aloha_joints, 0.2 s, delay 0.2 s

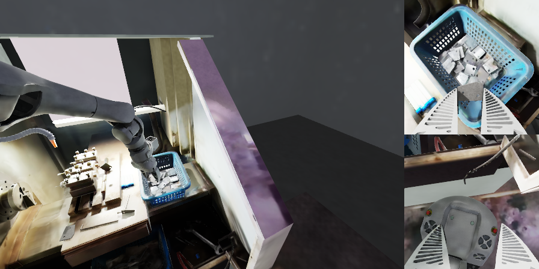R joints -87 5 -23 -119 -11 -73 -7, 200 -63 -207, 20 6 -98, 26 -97 0, 119. L joints -59 37 139 -77 -124 43 12, 636 266 70, 28 -2 -96, -34 -94 -8, 52. Base. Camera 53 26 647, 87 0 -50, -1 -100 -1
[-1.023, 0.637, 2.421, -1.350, -2.162, 0.754, 0.201, 0.43, -1.522, 0.088, -0.396, -2.080, -0.187, -1.282, -0.116, 0.99, 0.000, 0.000, 0.000]

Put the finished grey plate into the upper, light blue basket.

[-0.983, 0.584, 2.417, -1.282, -2.098, 0.736, 0.131, 0.33, -1.522, 0.088, -0.396, -2.080, -0.187, -1.282, -0.116, 0.99, 0.000, 0.000, 0.000]
